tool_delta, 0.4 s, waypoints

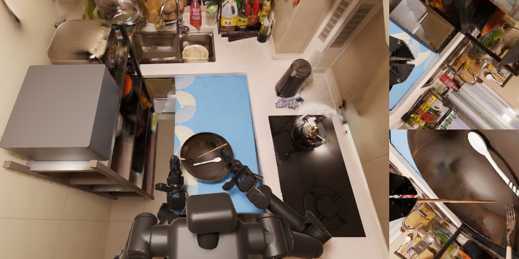R 139 1155 386, -42 38 82, -73 -68 -5, 5. L -122 1165 339, -9 7 99, 76 -64 11, 8. Camera 1350, -1 92 40, 100 1 0

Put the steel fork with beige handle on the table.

R475467478500502497495 L500490449515485456492
